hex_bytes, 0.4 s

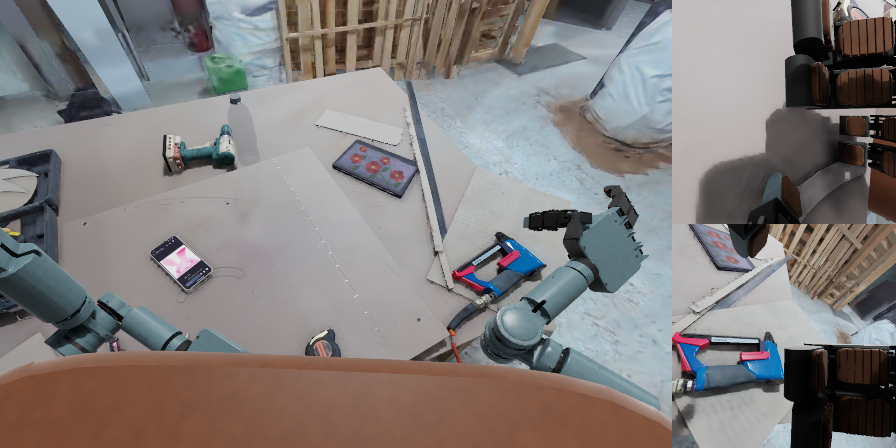R 455 481 389, -21 74 64, -97 -8 -23, 145, tips -79 -43 124, -125 -204 92, -100 -217 86, -14 -82 61, 5 -92 53. L -160 673 100, 6 99 13, 99 -4 -15, 58, tips -75 72 109, -82 138 115, -59 152 113, -12 82 62, 8 92 53. Base. Camera 688, 2 79 61, 100 -3 0

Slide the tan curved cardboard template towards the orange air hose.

8008008008008008000088008008008008008008008008008008008008008008007C88187F97EC7F18B1971800800800800800800800800800800800800800800800800800800
